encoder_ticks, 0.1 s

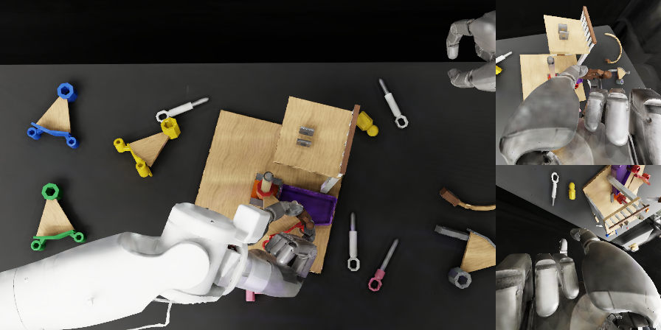R joints 101 -51 -16 70 -81 13 7, 583 -268 250, 1 26 -97, -100 6 0, 18, tips -47 -81 194, -43 -105 193, -26 -77 96, -8 -80 90, 10 -86 79. L joints 70 -46 7 119 133 -37 34, 350 -47 223, 70 -62 -34, -71 -60 -36, 13, tips -44 84 190, -43 106 191, -25 79 99, -6 81 93, 14 87 84. Camera 260 33 1030, 20 0 -98, 2 -100 0
3197,1463,1868,2847,1124,2195,2129,18,-47,-81,194,-43,-105,193,-26,-77,96,-8,-80,90,10,-86,79,2843,1529,2128,3399,3562,1624,2429,13,-44,84,190,-43,106,191,-25,79,99,-6,81,93,14,87,84

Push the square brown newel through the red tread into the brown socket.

3197,1463,1868,2847,1124,2195,2129,20,-46,-81,194,-43,-105,193,-26,-77,96,-8,-80,90,10,-86,79,2878,1538,2074,3370,3592,1645,2387,0,-44,84,190,-43,106,191,-25,79,99,-6,81,93,14,87,84
